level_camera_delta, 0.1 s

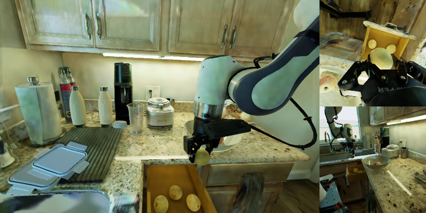R 162 321 390, 1 100 0, -94 1 -35, 59. Camera 439, 2 32 95, 100 -5 0

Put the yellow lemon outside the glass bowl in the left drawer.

R455594490500526502460
